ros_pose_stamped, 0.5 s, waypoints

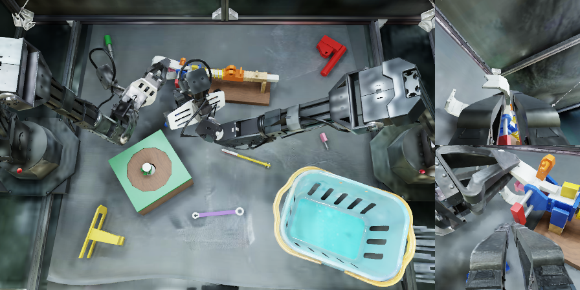R 159 117 71, 72 56 -42, 52 -83 -21, 0. L 220 144 108, 90 -42 -6, -14 -43 89, 5. Camera -248 -5 862, 32 2 -95, 2 -100 -2
right_pose: {position: {x: 0.1594, y: 0.1165, z: 0.0706}, orientation: {x: -0.824, y: -0.180, z: -0.485, w: 0.232}}
right_gripper: {position: 0.0000}
left_pose: {position: {x: 0.2202, y: 0.1444, z: 0.1076}, orientation: {x: 0.689, y: 0.238, z: 0.491, w: 0.478}}
left_gripper: {position: 0.0047}

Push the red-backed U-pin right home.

right_pose: {position: {x: 0.1682, y: 0.1161, z: 0.0691}, orientation: {x: -0.824, y: -0.179, z: -0.487, w: 0.228}}
left_pose: {position: {x: 0.2202, y: 0.1444, z: 0.1076}, orientation: {x: 0.689, y: 0.237, z: 0.491, w: 0.478}}
left_gripper: {position: 0.0000}
